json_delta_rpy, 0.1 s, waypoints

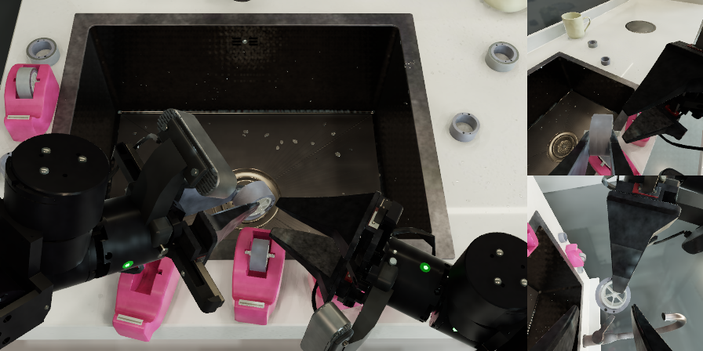R 238 -38 167, 48 87 5, 9 -10 99, 49. L 248 10 186, 44 -80 -41, -87 -49 0, 18. Camera -22 -2 686, 51 -2 -86, -3 -100 1

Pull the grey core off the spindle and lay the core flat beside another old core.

{"right": {"position": {"x": 8.6, "y": 8.5, "z": 5.1}, "rotation": {"roll": 0.1, "pitch": -0.2, "yaw": -0.8}, "grip": 0.57}, "left": {"position": {"x": -0.1, "y": 0.1, "z": -0.3}, "rotation": {"roll": 0.2, "pitch": 0.1, "yaw": -0.1}, "grip": 0.05}}
